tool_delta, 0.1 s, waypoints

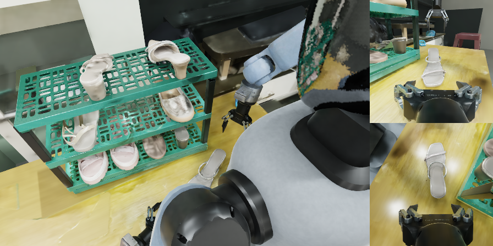R 195 725 556, -17 96 -21, -78 0 63, 83. L -34 816 294, 60 31 74, 77 0 -63, 99. Camera 887, 0 75 66, 100 0 0

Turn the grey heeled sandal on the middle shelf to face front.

R499500500500498499501 L501498543500500500501
